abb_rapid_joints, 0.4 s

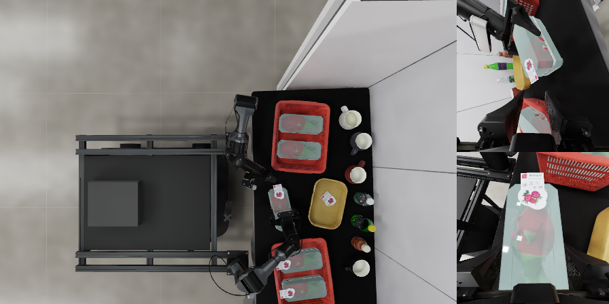R joints 34 95 -60 40 54 -88, 209 -16 87, -14 55 -82, 98 20 -3, 85. L joints -100 47 -23 63 63 -9, 148 135 144, 71 -44 -55, -52 21 -83, 40. Camera -14 244 2011, -2 1 -100, 100 -1 -2
T_ROB_R: MoveAbsJ [33.8,95.2,-60.2,39.8,53.7,-87.8], vmax, fine, tool0;
T_ROB_R: g_MoveTo 85.0;
T_ROB_L: MoveAbsJ [-100.3,46.7,-23.0,62.9,62.5,-9.0], vmax, fine, tool0;
T_ROB_L: g_MoveTo 40.1;

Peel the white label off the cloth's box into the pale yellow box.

T_ROB_R: MoveAbsJ [33.8,96.0,-59.2,42.8,51.7,-91.3], vmax, fine, tool0;
T_ROB_R: g_MoveTo 74.9;
T_ROB_L: MoveAbsJ [-102.1,47.4,-21.7,63.5,63.8,-7.7], vmax, fine, tool0;
T_ROB_L: g_MoveTo 39.6;
